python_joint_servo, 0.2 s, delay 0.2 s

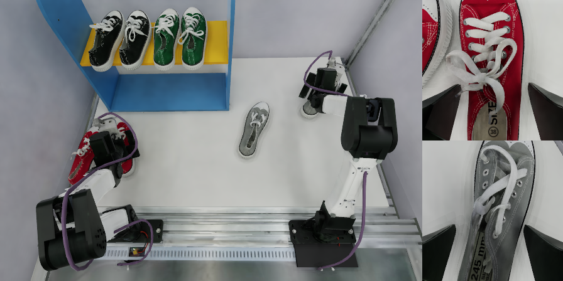R joints -4 120 71 13 21 14, 524 -393 41, 72 -40 -56, -48 -88 1, 86. L joints 14 68 17 15 -2 1, 286 383 46, 77 22 -60, 27 -96 -1, 86. Camera -111 24 859, 47 3 -88, 0 -100 -3
right.servo_j([-0.075, 2.091, 1.243, 0.222, 0.363, 0.238])
right.gripper.move(0.086)
left.servo_j([0.249, 1.183, 0.289, 0.257, -0.027, 0.009])
left.gripper.move(0.086)

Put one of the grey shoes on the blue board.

right.servo_j([-0.080, 2.088, 1.242, 0.218, 0.366, 0.250])
left.servo_j([0.253, 1.189, 0.294, 0.253, -0.023, -0.003])
